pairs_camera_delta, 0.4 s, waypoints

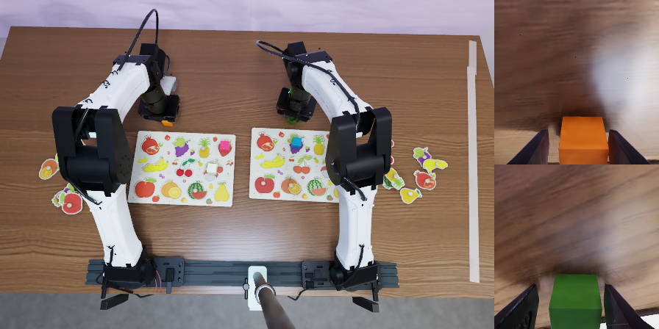R 135 -145 856, -1 30 96, 95 31 -8, 42. L -241 -137 846, -1 30 96, 100 9 -1, 41. Camera 795, 1 -29 -96

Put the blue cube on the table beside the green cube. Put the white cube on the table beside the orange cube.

R: position x=+0 y=-12 z=-58 rotation rx=+0.2 ry=+0.1 rz=-1.4 grip=+1 | L: position x=+5 y=-15 z=-57 rotation rx=+0.0 ry=+0.1 rz=-0.1 grip=+1
